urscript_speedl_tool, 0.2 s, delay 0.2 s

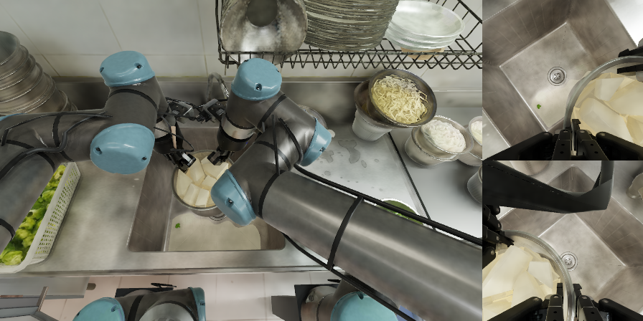R -42 530 327, -23 97 10, 65 8 75, 15. L -156 532 299, 8 100 -3, 83 -9 -56, 4. Camera 746, 1 85 52, 100 -1 0

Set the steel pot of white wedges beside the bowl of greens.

speedl(in_tool([0.003, -0.010, 0.000, 0.00, 0.00, -0.01]), a=5) # right
rq_move(255) # right
speedl(in_tool([0.001, 0.002, 0.000, -0.01, 0.01, -0.01]), a=5) # left
rq_move(255) # left
